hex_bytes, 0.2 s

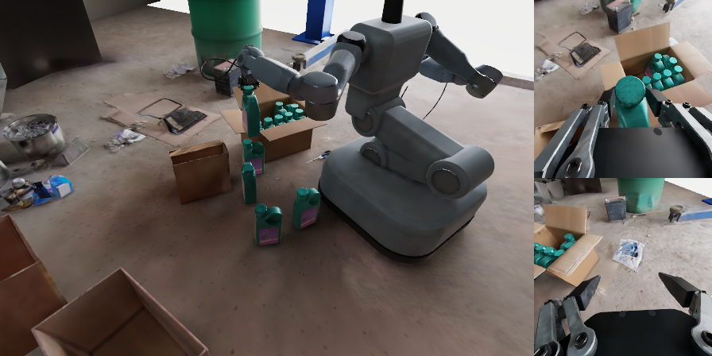R 567 744 1643, -62 59 51, 64 1 77, 101. L -87 615 1259, -11 71 70, 99 1 15, 48. Camera 1105, 0 68 73, 100 0 0

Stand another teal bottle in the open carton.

8008008008008008000009E59199F784F7FE7B5F3A
